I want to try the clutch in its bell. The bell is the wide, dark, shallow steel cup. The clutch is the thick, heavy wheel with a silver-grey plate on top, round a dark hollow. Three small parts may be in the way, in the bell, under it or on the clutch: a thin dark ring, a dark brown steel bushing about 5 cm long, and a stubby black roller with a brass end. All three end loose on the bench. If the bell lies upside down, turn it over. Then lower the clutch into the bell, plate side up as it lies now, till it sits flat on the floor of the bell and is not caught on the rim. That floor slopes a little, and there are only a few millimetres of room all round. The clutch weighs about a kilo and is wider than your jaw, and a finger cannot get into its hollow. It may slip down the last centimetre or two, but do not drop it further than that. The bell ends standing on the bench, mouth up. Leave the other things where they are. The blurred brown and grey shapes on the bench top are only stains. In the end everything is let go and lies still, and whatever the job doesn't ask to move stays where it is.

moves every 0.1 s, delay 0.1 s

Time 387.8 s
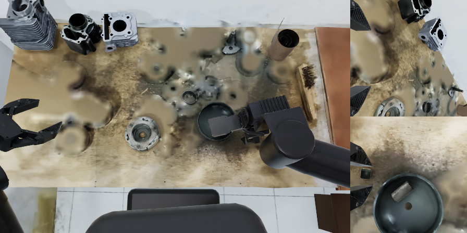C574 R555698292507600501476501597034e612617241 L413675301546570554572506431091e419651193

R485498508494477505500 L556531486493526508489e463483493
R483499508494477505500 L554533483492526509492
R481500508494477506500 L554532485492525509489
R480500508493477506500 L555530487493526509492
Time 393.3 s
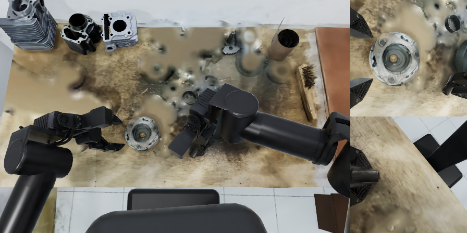C574 R517711278498595469420517558027e591626258 L455704290549587508516500401070e404647202

R499502498500500500505
R499502498
R499502498
R499501498
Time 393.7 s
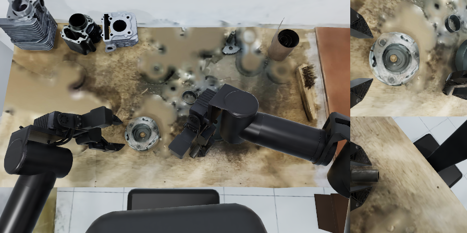C574 R517712278498595469420517558035e591626258 L455704290549587508516500401070e404647202

hold
hold
R500487500
R499473500
R490462509501503502500
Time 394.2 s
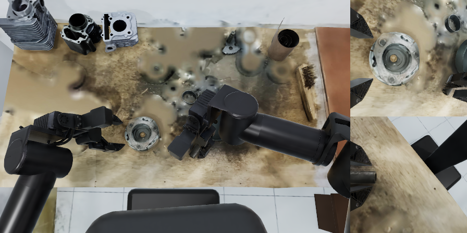C574 R516709277498595468420518557035e591625258 L455704291549587508516500401070e404647202

R481459515501506503500
R475473518501516506511
R472487518501524510511e502503496
R472497516500527511517e502510490
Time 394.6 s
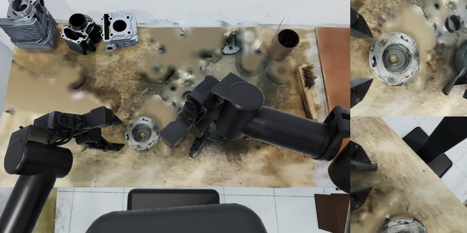C574 R508697282487595471430512570040e591624259 L455704290549587508516500401070e404647202

R472498518500527511512
R470500516499528511516
R470501514499528511511
R471505513499524510514
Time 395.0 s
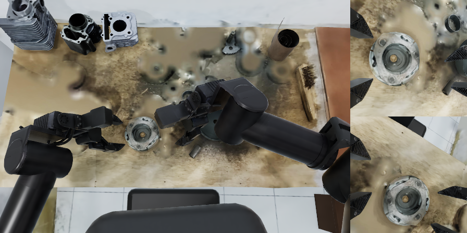C574 R497697291463591482462503593058e590630255 L455704290549587508516500401070e404647202

R472509512499521509509
R480515509499512505506
R487518504499503502500
R494511504
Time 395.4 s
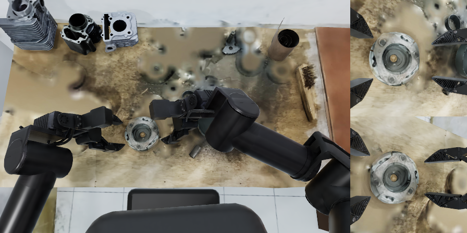C574 R487701295451587492484500599069e585637249 L455704290549587508516500401070e404647202

R498504501
hold
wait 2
R501506500 L499506500
R501511499 L498511499
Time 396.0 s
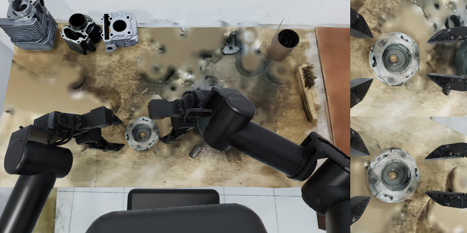C574 R486703296450587492484500599069e583638249 L455704291549587508516500401070e404647202

R501518498 L499517498
R499521498 L501521497
R498518498 L504518497
R496513498 L506514498
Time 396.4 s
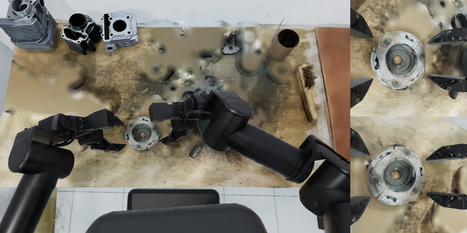C574 R486710296451587492484500599069e582639248 L455710291549587508516501401070e405647202

R491506497 L510507500
R487502496500499501500 L512502501
R486498495 L512498501501501498500
R488497494499498502500 L511497501
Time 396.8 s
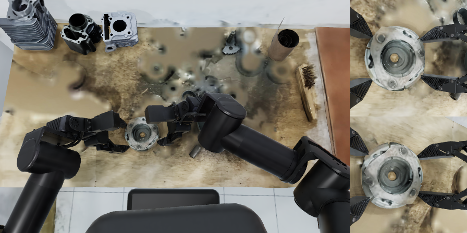C574 R483712295450587492484500599069e579641248 L457713291549587508516500401070e406648203

R486495492499498503500 L512496500501501497500
R484493491499497504500 L514495500500501497500
R483492490499497504500 L515495499500502497500
R482492490500497504500 L516494500501502496500
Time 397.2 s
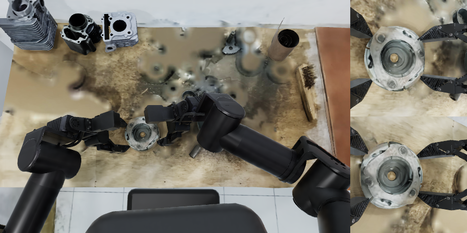C574 R483713295451587492484500599071e579641248 L458713291549587508516500401071e407648203

R481491489499497504500 L517494500501502496500
R481491489499497504500 L517494499501502496500
R480489489500497504500 L517493500501502496500
R479488489500496505500 L518491500501502496500
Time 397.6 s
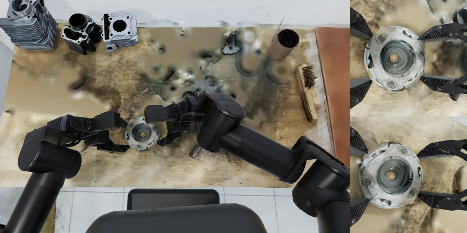C574 R483713295451587492484500599072e579641248 L458713291549587508516500401071e407648203

R479480490500496505500 L517484500502502496500
R479473490500496505500 L517477500502503496500
R480467490500496505500 L516472500502503496500
R480466490500496505500 L516471500501503496500
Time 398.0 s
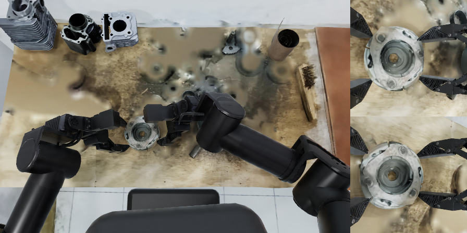C574 R483710295451587493485500599072e579640249 L458710291549587508516500401072e406648203

R480469490500496505500 L516475500501503496500
R481473490500495505500 L515479500502503496500
R481480490500495505500 L516485499502502496500
R481484489500496505500e494504498 L516489498501503497500
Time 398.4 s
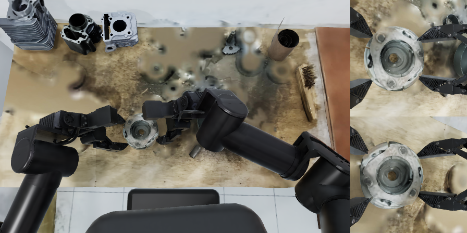C574 R483704296451587493485500599072e580639250 L458704291549587508516500401072e406648203

R481487488499496505500e494505497 L516492498501503497500
R480487488499496505500 L515493498501503497500
R480487489500496505500 L515493498501503496500
R480487489500496505500 L515493498501503496500
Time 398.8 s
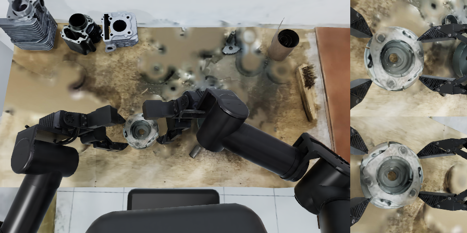C574 R483703296451587493485500599072e580639249 L458703291549587508516500401072e406648204

R480487489500496505500 L515493498501503496500
R480488489500495505500 L515493498501502496500
R480488489500495505500 L515493498501502496500
R488482490500495505500 L523487499501503496500
R497477491499496505500 L532481500501503496500
R511472494500496505500 L546476504501503497500
R521471497500496504500 L554474505501503497500
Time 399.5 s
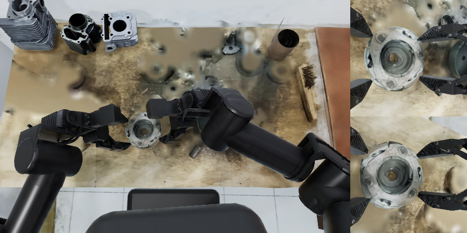C574 R487700296451587492485500599072e584638249 L462701291548587508517500401072e408649205

R531476499502496504500 L565476507504504496500
R536481500504496505500 L570480508506504496500
R540488498504496504500 L575484506505504495500e529510525
R540491498503497504500 L575487506505504495500e531508526
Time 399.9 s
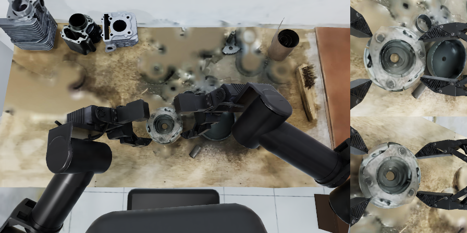C574 R506695299450587496484496599073e597632243 L481697295548587511517503402072e416653213

R538492498503497505500e528488473 L574488506505504497500
R539493498503497505500e526487474 L574488506505504497500
R536495498503497504500 L573488505505504496507
R533496498503497504500 L570488505505504496500
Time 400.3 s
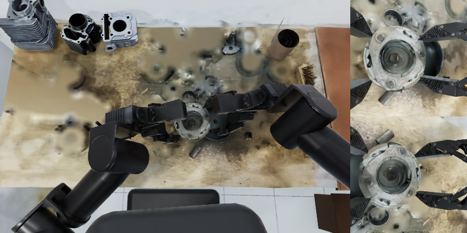C574 R528695302450586501484490598073e610626233 L503697298547587516517509402073e428655221

R523499497502497505500 L560491503504504496500e527499520
R515503496500497505500 L553494501503504496500e519497520
R503504495499497505507 L541495501502504496500
R497502494499497505500 L535494500502504496500
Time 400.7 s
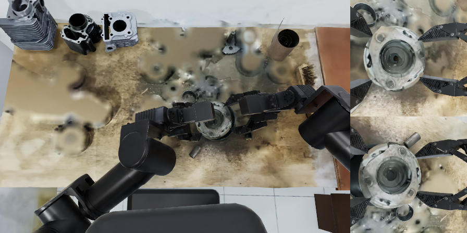C574 R544697305450586504484487598073e616620229 L519699300548586519517512402073e438655227

R488498492500496505500 L526491498501504496500
R482495492500496505500e496507498 L521488497501504496500e503498507
R479493492500496505500e496507498 L518487498502504496500e500498507
R477493492499496505500 L515487497502504497500
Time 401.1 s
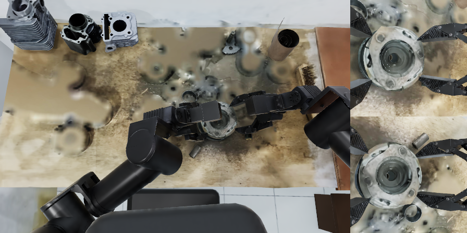C574 R548699305450587504484487598073e616620228 L523700301548586519517512402073e440655229

R477492491499496505500 L515487497502503497500
R477492492500496505500 L516487497501503496500
R477492492500496506500 L516487498502503496500
R477492492500496506500 L516487498502503496500
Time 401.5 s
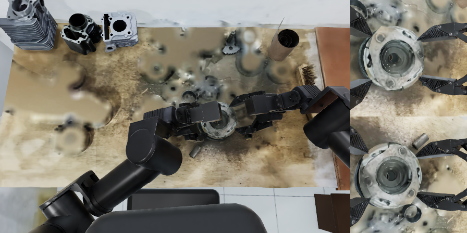C574 R548699305450587503484487598073e616620228 L523700300548586519516512402073e439655229

R477496493500497506500 L515490498502504497500
R476501493501497506500 L515493498502504497500
R476504493500496506500 L516497499502504497500
R476504493500496506500 L516498498501503496500e497498506
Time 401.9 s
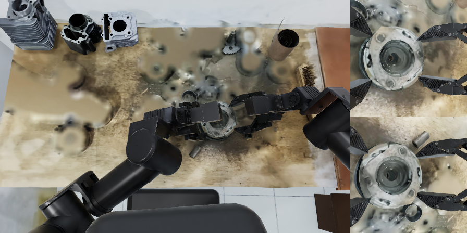C574 R548701305450586505485486598073e615621227 L523701301548586520516513402073e439655229

R476503493500496505500 L516499497501503496500e495498508
R474502493500496506500 L515497499502503497500
R475501493499496506500 L516496499502504497500
R475500493499496506500 L517495499502504497500
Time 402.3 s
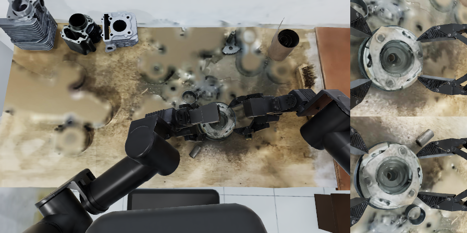C574 R548705306449586504485486598073e614623228 L523705301548586519516513402073e437655231

R475496493500496505500 L516491498501503496500
R476493492500496505500 L517489497501503496500e500499505
R476492492500496505500 L517488497501503496500e500498506
R475492492500496506500 L516487497502504496500
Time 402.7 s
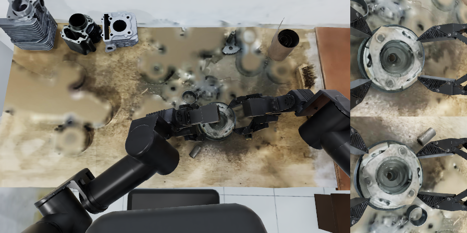C574 R548706306450586504485486598073e613624228 L523707302548586519516513402073e437655231

R475492492500496506500 L516487497502504496500
R476492492500496505500 L517487497502504496500
R476492491500496505500 L517487496501503496500
R476492491500496505500 L517487496501503496500
R482493493500497504500 L513489497501503497500
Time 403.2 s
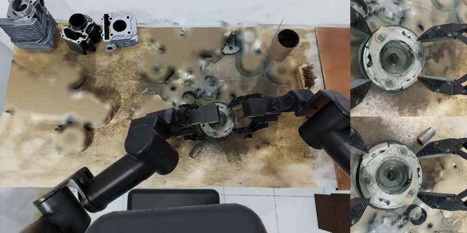C574 R547706306449586504485486598073e613624228 L523707302548586520516513402073e436654232

R488494495500497503500 L509491498501502498500
R490496496500498503500 L506493498
R493497496500498502500 L504495498500501499500
R498498497499499501500 L501497498e492497506
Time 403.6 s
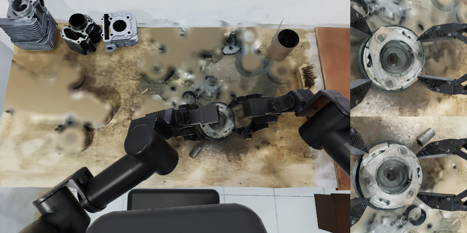C574 R547706306449586504485486598073e613624228 L523707302548586520516513402073e435654232

R503499498 L497499498500500500500e490497507
R507497500500500500500 L493496498
R512497501 L488497498
R513488501 L488490496
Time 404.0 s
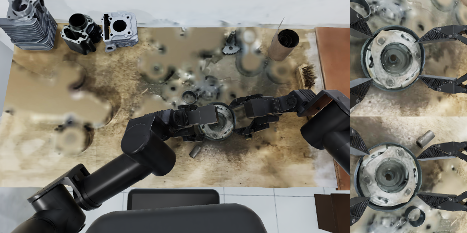C574 R548706305448586503484486598071e614623228 L521706301548585520516514402070e432653233

R513481501 L488484495
R514472500 L489474495
R514467499 L489468494
R512468499 L491468496
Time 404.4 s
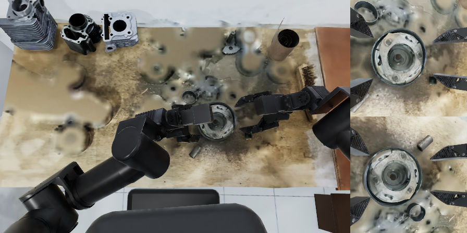C574 R553697305448586503484487598070e618618226 L517698299548586519516513402070e428652235

R509473499e508488494 L493472497
R506482499e504494495 L496481498
R503489500 L498488499
R502495500 L499495499
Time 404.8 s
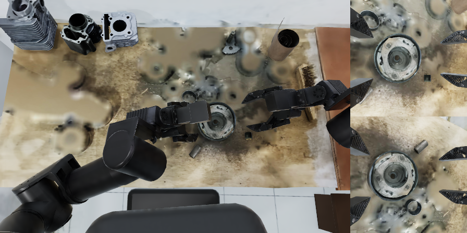C574 R555688304449586504484486598070e621613224 L514689298548586519516513402070e426651239

R502497500 L499498500
R501498500
hold
hold
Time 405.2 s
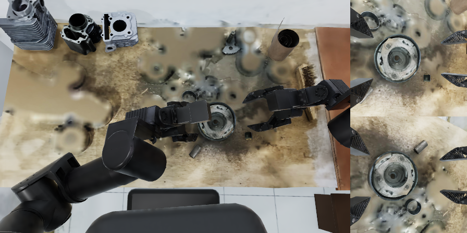C574 R556687304449586504484486598070e621613224 L514688298548586520516514402070e425650239

hold
hold
hold
hold
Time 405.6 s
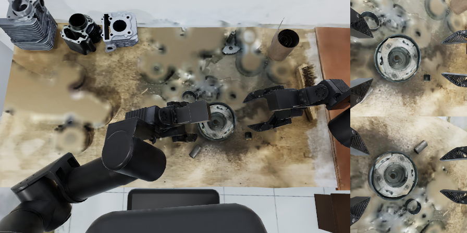C574 R556687304449586504484486598070e621613224 L514688297548586520516514402070e425650239

hold
hold
hold
hold
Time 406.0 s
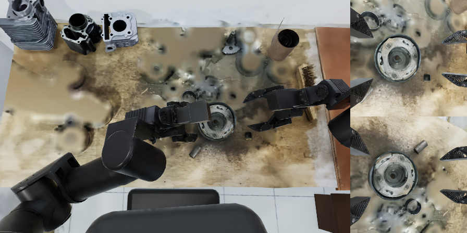C574 R556687304449586504484486598070e621613224 L514688297548586519516514402070e425650239

hold
hold
hold
hold
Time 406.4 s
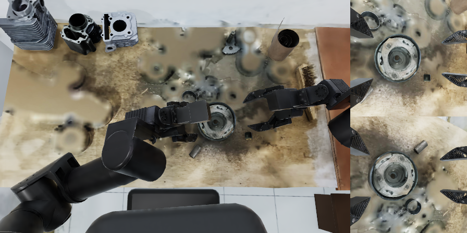C574 R556687304449586504484486598070e621613224 L514688297548586519516514402070e425650239

done
